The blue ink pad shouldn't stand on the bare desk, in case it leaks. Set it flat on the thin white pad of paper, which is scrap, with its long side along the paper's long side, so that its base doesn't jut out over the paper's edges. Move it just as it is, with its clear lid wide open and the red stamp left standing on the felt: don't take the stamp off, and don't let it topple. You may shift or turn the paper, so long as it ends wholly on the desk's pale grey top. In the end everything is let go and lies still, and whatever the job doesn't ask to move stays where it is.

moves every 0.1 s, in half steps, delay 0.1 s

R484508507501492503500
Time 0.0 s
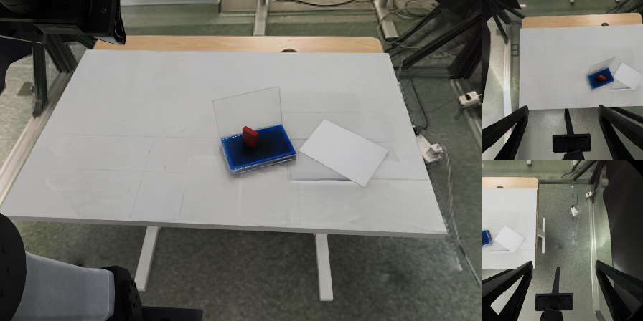C553 R623564337502585553600500496098 L450564342505587550599501488098

R469516515502484505500
R447528525504474509500
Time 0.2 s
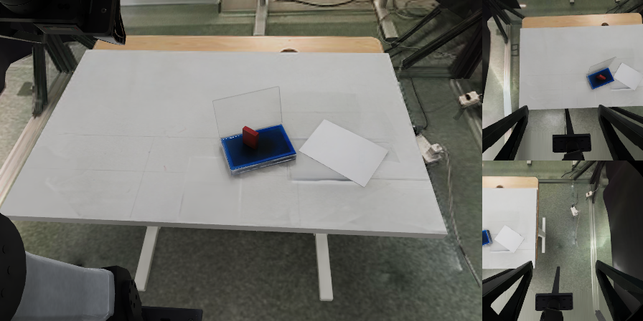C553 R622565336501585552600501496098 L450564342505587550599501488098

R428530538511464513500
R433520538514464512500
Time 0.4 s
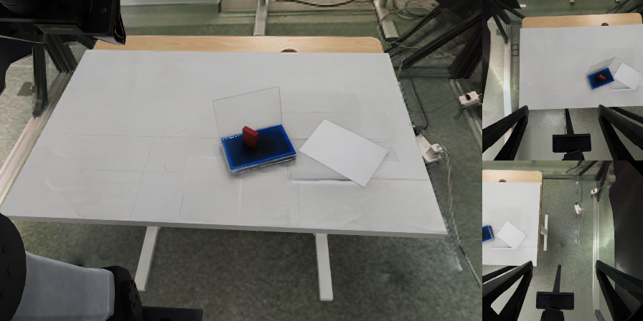C553 R617571338494587550600504504098 L450564342505587550599501488098

R431514541518462513500
R427510544523460513500
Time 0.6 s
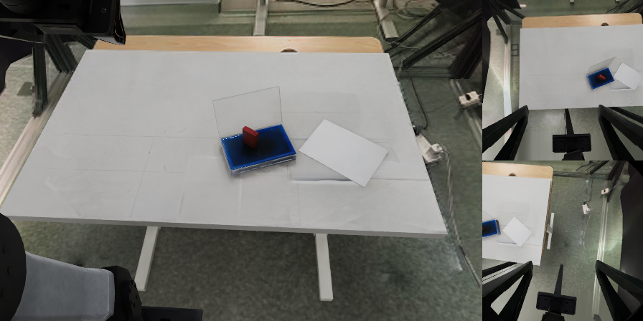C553 R612573340488586550599507512098 L450564342505587550599501488098

R430510539521462512500
R426512541520460514500
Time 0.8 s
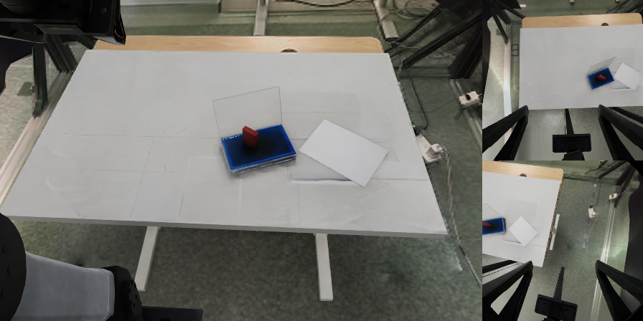C553 R608576342482585550598509519098 L450564342505587550599501488098

R423510544522460515500
R429512540517462514500
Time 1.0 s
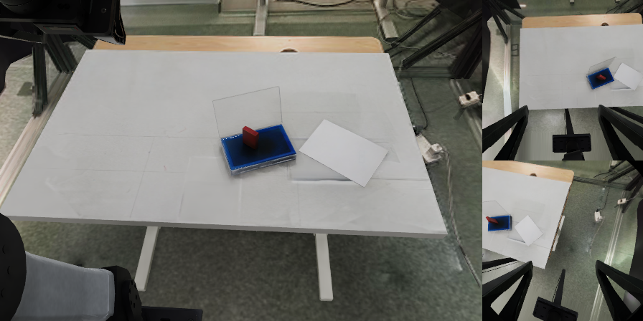C553 R603578344476583550596512527098 L450564342505587550599501488098

R426518541516460516500
R424522545516458516500
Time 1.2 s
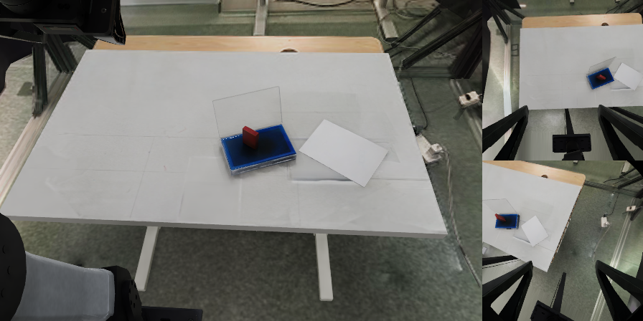C553 R597580346469581549592514536098 L450564342505587550599501488098

R427520539514462515500
R423522539516460516500
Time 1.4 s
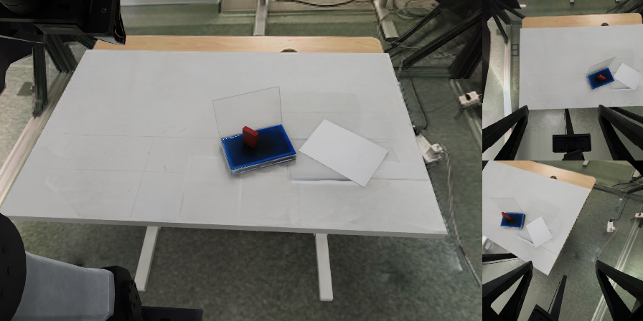C553 R591584348460579546587517546098 L450564342505587550599501488098

R420522540518458517500
R426520537516460516500
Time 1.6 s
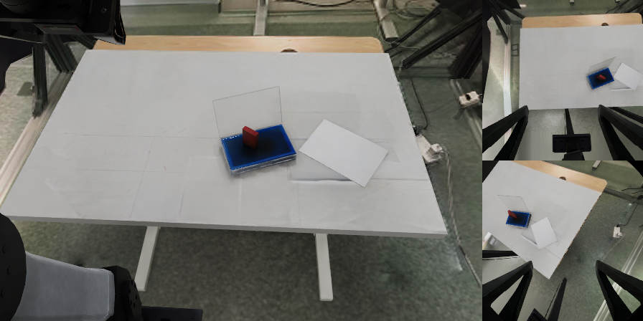C553 R587586350456578545584518551098 L450564342505587550599501488098

R422522536515458518500
R419522537517458519500
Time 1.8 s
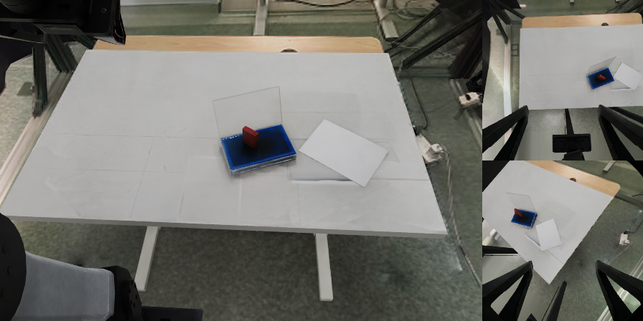C553 R582589352449576542578520559098 L450564342505587550599501488098

R425520531515460518500
R421524529515458518500
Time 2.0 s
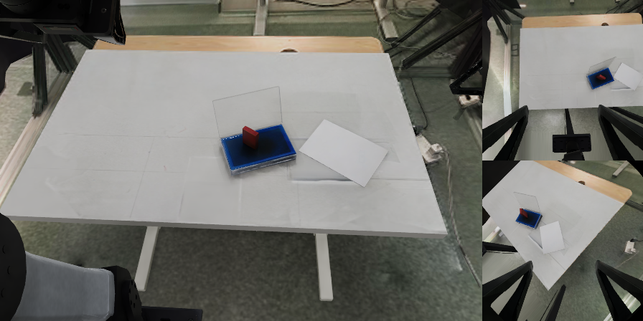C553 R575592355442573537570522568098 L450564342505587550599501488098

R421524531515458518500
R425520527515460518500
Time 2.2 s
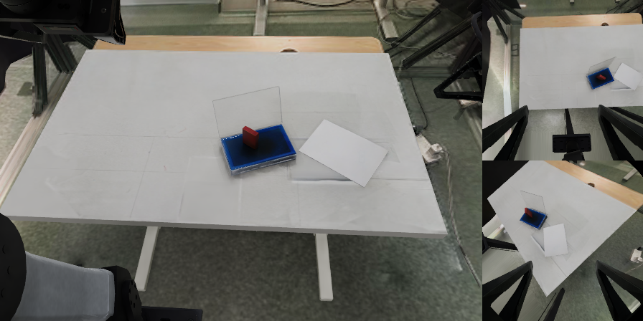C553 R570595356437570533564523574098 L450564342505587550599501488098

R422522527514458520500
R420520528516458521500
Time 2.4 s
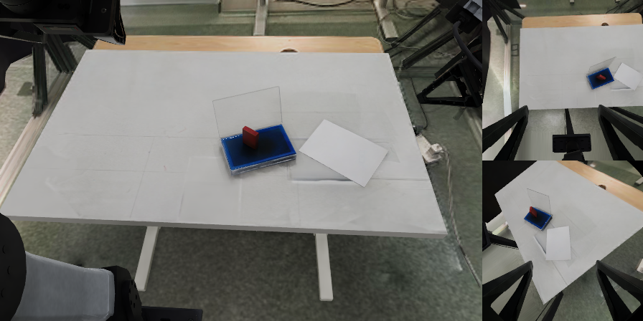C553 R565599357432568527556524579098 L450564342505587550599501488098

R425512527516460521500
R421510529518458521500
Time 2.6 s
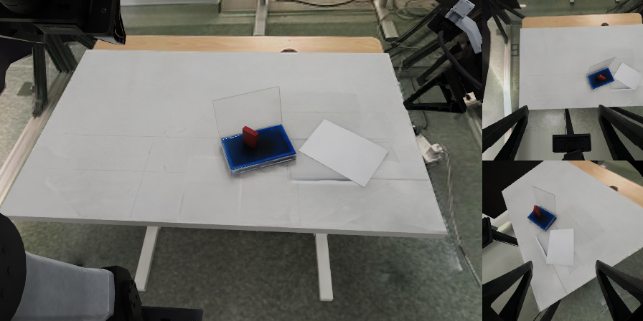C553 R560604359428566521548526584098 L450564342505587550599501488098

R419510530519456522500
R425506527518460521500
